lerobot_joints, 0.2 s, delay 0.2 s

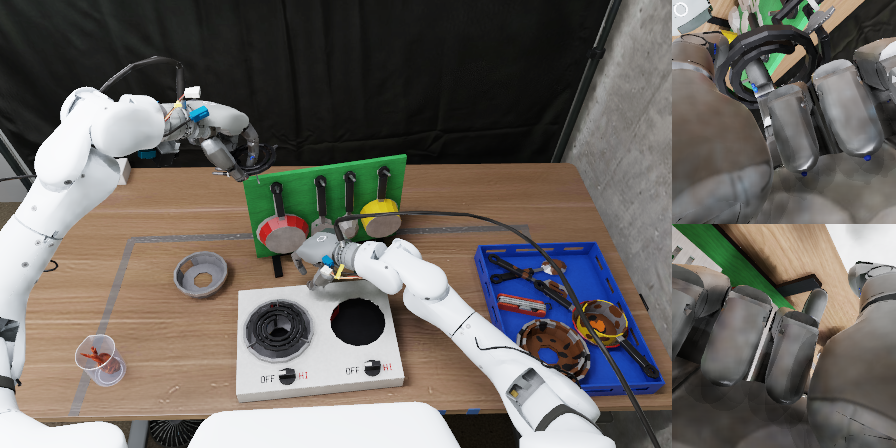R joints -26 -30 -43 -97 -52 7 35, 568 40 86, 10 11 -99, -91 -38 -13, 21, tips -61 -148 231, -57 -176 231, -30 -144 134, -9 -147 130, 10 -154 122. L joints 0 55 31 -114 11 8 -64, 573 131 405, -3 -13 -99, 98 -21 0, 15, tips -57 156 221, -58 182 223, -30 153 127, -9 155 123, 10 161 115. Camera -88 3 1013, 66 -3 -75, -4 -100 0
{"right_j1.pos": -26.4, "right_j2.pos": -29.5, "right_j3.pos": -42.6, "right_j4.pos": -96.8, "right_j5.pos": -51.5, "right_j6.pos": 6.6, "right_j7.pos": 34.7, "right_grip.pos": 23, "right_thumb_x.pos": -60.7, "right_thumb_y.pos": -147.5, "right_thumb_z.pos": 231.0, "right_index_x.pos": -56.8, "right_index_y.pos": -176.0, "right_index_z.pos": 231.1, "right_middle_x.pos": -29.9, "right_middle_y.pos": -144.4, "right_middle_z.pos": 133.8, "right_ring_x.pos": -9.0, "right_ring_y.pos": -146.6, "right_ring_z.pos": 130.4, "right_little_x.pos": 10.0, "right_little_y.pos": -153.6, "right_little_z.pos": 122.4, "left_j1.pos": -0.2, "left_j2.pos": 55.1, "left_j3.pos": 30.9, "left_j4.pos": -113.6, "left_j5.pos": 10.9, "left_j6.pos": 7.8, "left_j7.pos": -64.1, "left_grip.pos": 16, "left_thumb_x.pos": -57.4, "left_thumb_y.pos": 156.4, "left_thumb_z.pos": 221.1, "left_index_x.pos": -58.3, "left_index_y.pos": 182.2, "left_index_z.pos": 223.3, "left_middle_x.pos": -30.0, "left_middle_y.pos": 153.3, "left_middle_z.pos": 127.4, "left_ring_x.pos": -9.1, "left_ring_y.pos": 155.0, "left_ring_z.pos": 123.5, "left_little_x.pos": 10.2, "left_little_y.pos": 160.8, "left_little_z.pos": 115.3}

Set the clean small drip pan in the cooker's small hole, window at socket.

{"right_j1.pos": -20.8, "right_j2.pos": -15.6, "right_j3.pos": -52.4, "right_j4.pos": -89.0, "right_j5.pos": -59.1, "right_j6.pos": 3.6, "right_j7.pos": 35.2, "right_grip.pos": 25, "right_thumb_x.pos": -60.6, "right_thumb_y.pos": -147.7, "right_thumb_z.pos": 231.0, "right_index_x.pos": -56.7, "right_index_y.pos": -175.8, "right_index_z.pos": 231.1, "right_middle_x.pos": -29.8, "right_middle_y.pos": -144.3, "right_middle_z.pos": 134.0, "right_ring_x.pos": -9.0, "right_ring_y.pos": -146.7, "right_ring_z.pos": 130.4, "right_little_x.pos": 10.0, "right_little_y.pos": -153.6, "right_little_z.pos": 122.4, "left_j1.pos": -0.2, "left_j2.pos": 55.1, "left_j3.pos": 30.9, "left_j4.pos": -113.6, "left_j5.pos": 10.9, "left_j6.pos": 7.8, "left_j7.pos": -64.1, "left_grip.pos": 0, "left_thumb_x.pos": -57.6, "left_thumb_y.pos": 156.1, "left_thumb_z.pos": 221.3, "left_index_x.pos": -58.2, "left_index_y.pos": 182.2, "left_index_z.pos": 223.3, "left_middle_x.pos": -30.0, "left_middle_y.pos": 153.3, "left_middle_z.pos": 127.4, "left_ring_x.pos": -9.0, "left_ring_y.pos": 155.0, "left_ring_z.pos": 123.6, "left_little_x.pos": 10.2, "left_little_y.pos": 160.8, "left_little_z.pos": 115.3}
